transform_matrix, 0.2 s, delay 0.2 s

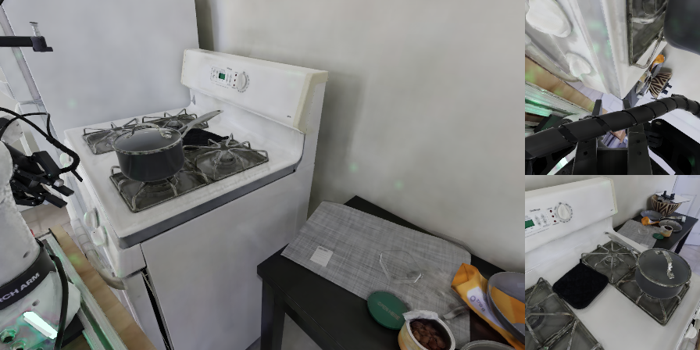R 125 156 58, 44 -71 -55, 59 -23 77, 28. Camera 65 -474 404, 65 55 -52, 66 -75 2
matrix: 0.675 0.591 0.442 0.125 0.667 -0.234 -0.708 0.156 -0.315 0.772 -0.552 0.058; gripper: 0.028

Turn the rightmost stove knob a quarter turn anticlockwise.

matrix: 0.666 0.591 0.455 0.127 0.679 -0.227 -0.698 0.162 -0.309 0.774 -0.553 0.075
